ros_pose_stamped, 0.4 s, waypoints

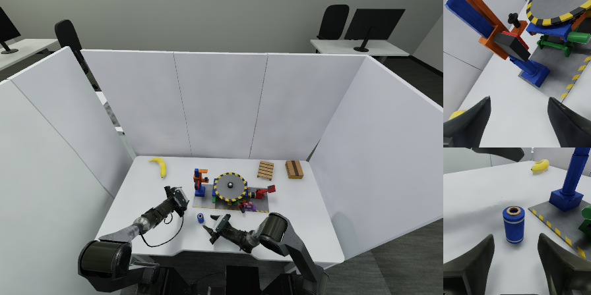R 235 102 48, 48 81 -34, 86 -51 0, 52. L 325 234 140, 77 -28 -57, -62 -53 -58, 69. Camera -95 19 944, 68 4 -73, 5 -100 0
right_pose: {position: {x: 0.2345, y: 0.1024, z: 0.0476}, orientation: {x: -0.710, y: -0.406, z: -0.499, w: 0.286}}
right_gripper: {position: 0.0523}
left_pose: {position: {x: 0.3245, y: 0.2339, z: 0.1395}, orientation: {x: -0.746, y: 0.476, z: -0.454, w: 0.099}}
left_gripper: {position: 0.0690}

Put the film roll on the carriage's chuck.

right_pose: {position: {x: 0.2319, y: 0.1036, z: 0.0458}, orientation: {x: -0.707, y: -0.409, z: -0.499, w: 0.288}}
right_gripper: {position: 0.0517}
left_pose: {position: {x: 0.3452, y: 0.2329, z: 0.1445}, orientation: {x: -0.603, y: 0.602, z: -0.496, w: 0.167}}
left_gripper: {position: 0.0698}
